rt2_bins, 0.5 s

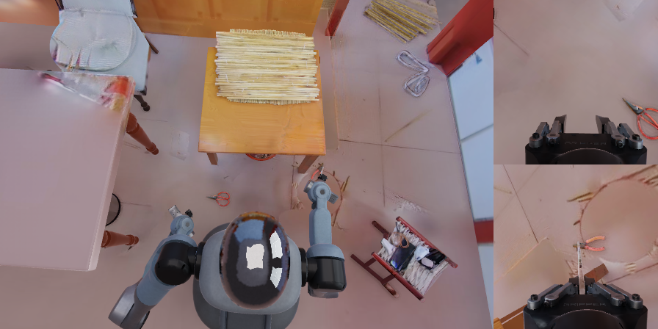R 407 -347 362, 45 -24 -86, -72 47 -51, 8. L 188 361 261, 26 22 -94, 62 -79 -1, 45. Camera 48 17 1706, 29 2 -96, 6 -100 0

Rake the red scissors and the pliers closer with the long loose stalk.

0 108 144 128 130 128 137 255 128 128 128 128 128 128 148
